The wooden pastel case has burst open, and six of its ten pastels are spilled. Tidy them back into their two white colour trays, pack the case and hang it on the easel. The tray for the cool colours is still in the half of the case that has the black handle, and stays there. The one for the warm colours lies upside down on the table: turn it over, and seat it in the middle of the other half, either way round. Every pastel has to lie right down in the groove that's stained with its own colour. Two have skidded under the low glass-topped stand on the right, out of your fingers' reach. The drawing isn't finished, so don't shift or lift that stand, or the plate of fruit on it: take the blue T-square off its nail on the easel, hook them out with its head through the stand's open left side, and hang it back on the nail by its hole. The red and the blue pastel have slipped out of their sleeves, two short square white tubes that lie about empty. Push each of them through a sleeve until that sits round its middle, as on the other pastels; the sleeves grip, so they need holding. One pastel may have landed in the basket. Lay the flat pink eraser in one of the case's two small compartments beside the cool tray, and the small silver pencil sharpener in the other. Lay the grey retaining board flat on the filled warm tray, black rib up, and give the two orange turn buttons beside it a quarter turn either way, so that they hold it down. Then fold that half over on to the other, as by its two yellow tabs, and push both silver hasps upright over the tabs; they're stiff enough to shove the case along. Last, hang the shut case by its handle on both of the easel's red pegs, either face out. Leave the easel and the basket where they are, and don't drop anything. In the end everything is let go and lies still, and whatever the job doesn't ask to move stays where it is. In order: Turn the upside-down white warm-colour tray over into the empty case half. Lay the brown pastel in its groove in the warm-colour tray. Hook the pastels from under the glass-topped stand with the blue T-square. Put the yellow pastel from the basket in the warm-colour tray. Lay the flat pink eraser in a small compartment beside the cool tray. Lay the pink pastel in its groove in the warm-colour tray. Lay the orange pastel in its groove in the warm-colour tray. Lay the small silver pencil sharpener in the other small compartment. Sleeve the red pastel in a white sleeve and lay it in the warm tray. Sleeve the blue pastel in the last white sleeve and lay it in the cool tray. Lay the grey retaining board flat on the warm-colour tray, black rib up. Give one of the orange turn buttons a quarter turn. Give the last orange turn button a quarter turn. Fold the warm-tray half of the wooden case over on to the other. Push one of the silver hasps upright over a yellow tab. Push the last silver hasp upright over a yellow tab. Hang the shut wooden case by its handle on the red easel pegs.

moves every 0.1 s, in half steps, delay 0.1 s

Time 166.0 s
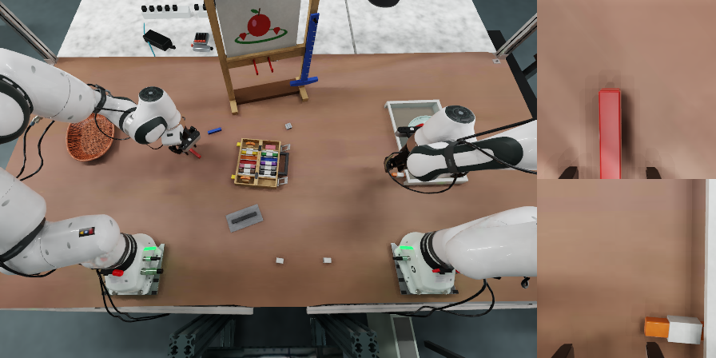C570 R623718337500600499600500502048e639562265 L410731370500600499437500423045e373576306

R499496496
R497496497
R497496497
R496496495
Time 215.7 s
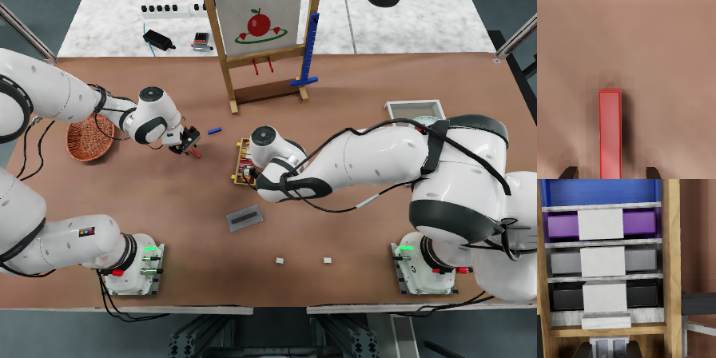C570 R496728330500600501599500488024e578591280 L410731370500600499437500423045e373576306

hold
hold
hold
hold
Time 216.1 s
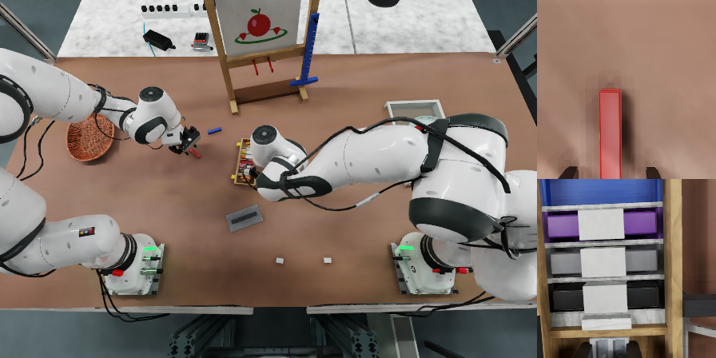C570 R496728330500600500599500488024e578591280 L410731370500600499437500423045e373576306

hold
R502498499500500500514
R502498499500500500505
R502498499500500500505
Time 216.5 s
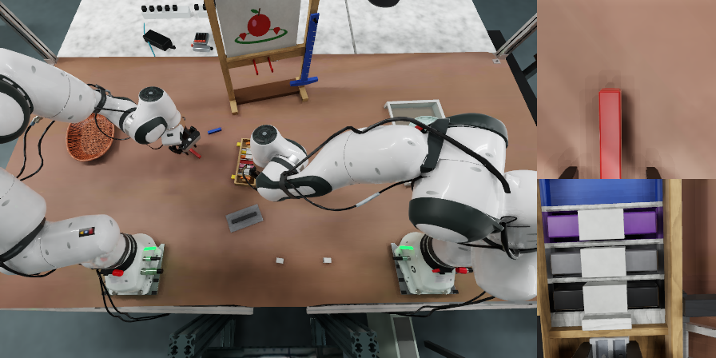C570 R496728330500600500599500488028e578591280 L410731370500600499437500423045e373576306

hold
R502498496
R502498496
R502498496
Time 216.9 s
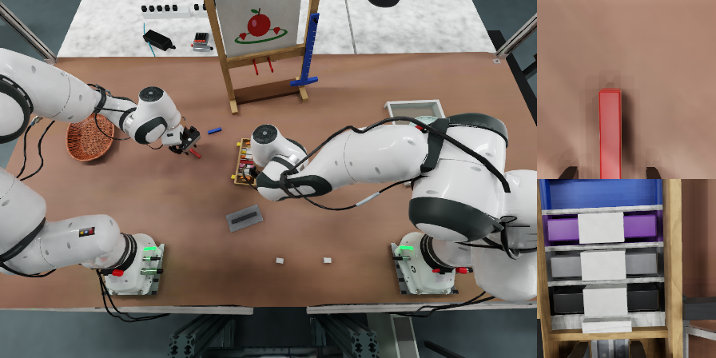C570 R496728330499600500599501488028e578591280 L410731370500600499437500423045e373576306

R501498494
R501498494
R499498496
R500498497
hold
R500490497
R500482497
R500476497
R503470497
R506462498
R509456498
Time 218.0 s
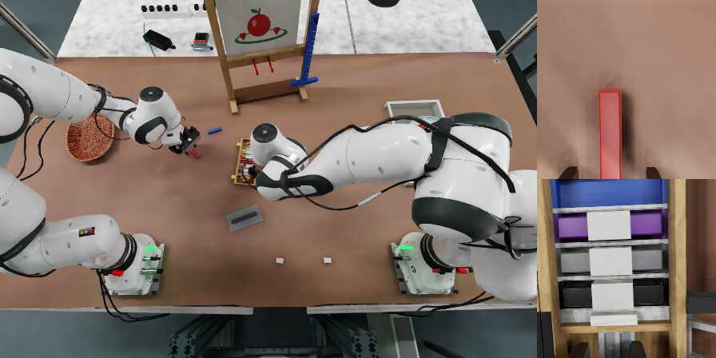C570 R495725330498600500599502488028e580589280 L410731370500600499437500423045e373576306

R515440493
R520426489
R539434468502484496519
R557446450503470495519
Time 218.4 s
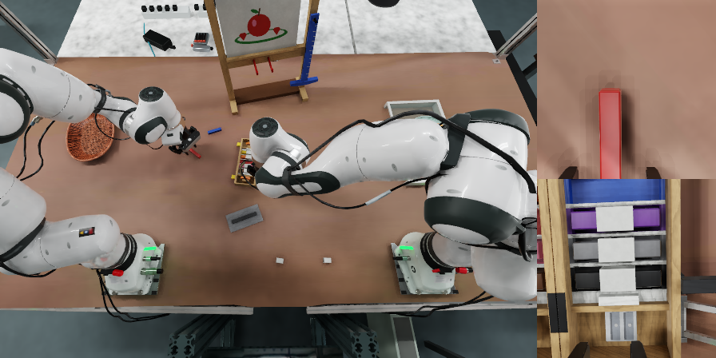C570 R495716328497600498599503490029e583585278 L410731370500600499437500423045e373576306

R557468456503470495519
R563482448503468495506
R562492443505464496500
R556496449506466498500
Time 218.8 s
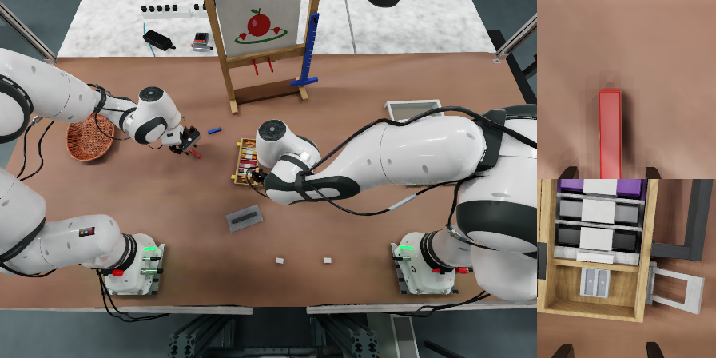C570 R502713320499600497600501506047e590579275 L410731370500600499437500423045e373576306

R558496442506462501500
R560492438506460501500
R555490444506464501500
R558488442506462501500
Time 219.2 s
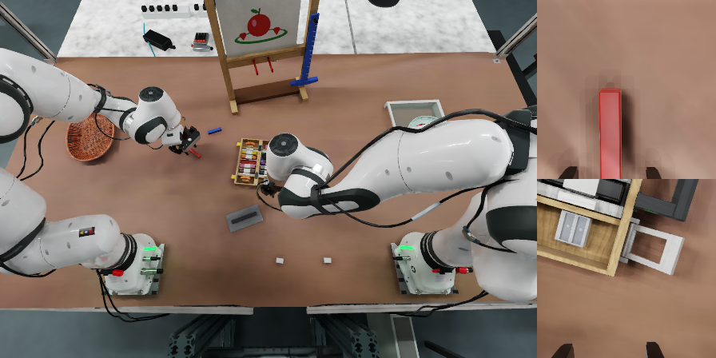C570 R510714309500600498597501525047e596574272 L410731370500600499437500423045e373576306

R560488438506460501500
R554488445504464502500
R557488443504462502500
R557488440504460502500
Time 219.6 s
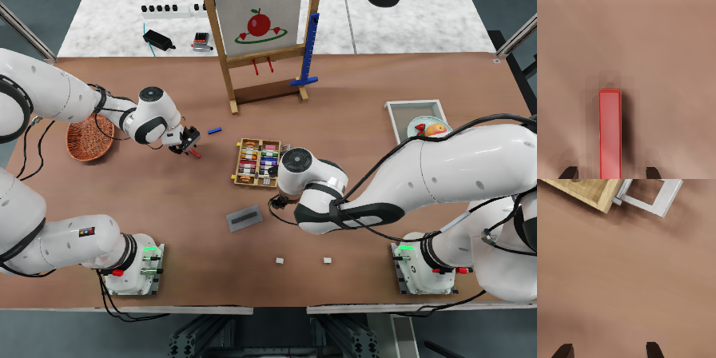C570 R519714298500600497589501545047e603570269 L410731370500600499437500423045e373576306

R550488448504464502500
R551488442505462503500
R554488440505460503500
R549488446505464503500
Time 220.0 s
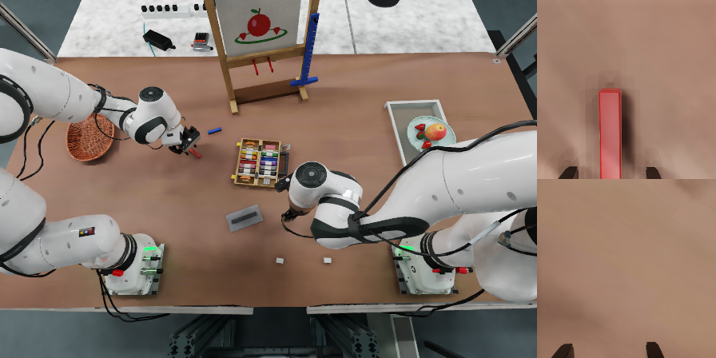C570 R526714289501600497580501559047e609567267 L410731370500600499437500423045e373576306

R551486442505462503500
R551484440505460503500
R544484446505464503500
R547484443505462503500
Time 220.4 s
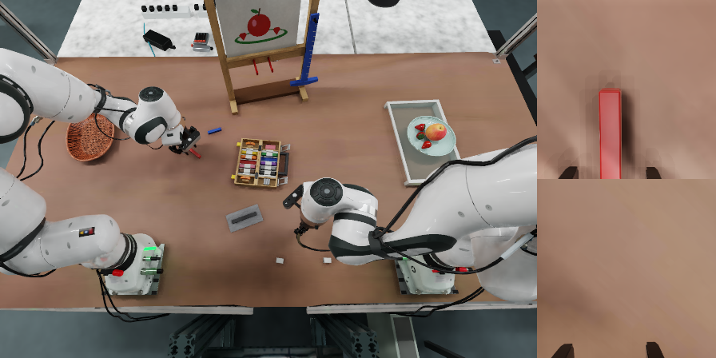C570 R535714279501600498568501574047e615565264 L410731370500600499437500423045e373576306

R548484439505460503500
R544484446504464505500
R545484442504462505500
R546484439504460505500
